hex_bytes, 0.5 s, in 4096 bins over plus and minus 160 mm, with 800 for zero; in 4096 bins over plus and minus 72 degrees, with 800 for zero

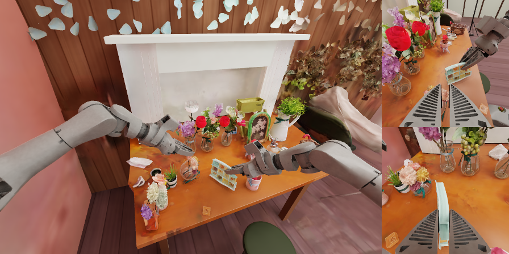R 186 577 512, -53 71 46, 76 15 64, 24. L -4 464 518, 67 67 31, 42 0 -91, 17. Base. Camera 681, 0 54 84, 100 0 0

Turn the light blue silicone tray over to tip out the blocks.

7B76D19124E989A492FFF7F280D8047FB7FC7FCD8F800800800
